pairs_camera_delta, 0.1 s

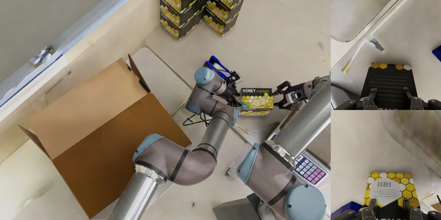R 512 -48 1566, -64 22 74, -2 95 -30, 45. L 348 -49 1570, 63 31 71, 1 -92 39, 46. Camera 1574, 0 -31 -95

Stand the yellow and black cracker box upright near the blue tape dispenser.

R: position x=-2 y=+4 z=+4 rotation rx=-0.3 ry=-0.4 rz=+0.0 grip=-1 | L: position x=+6 y=+2 z=+2 rotation rx=+0.1 ry=+0.2 rz=+0.2 grip=-1
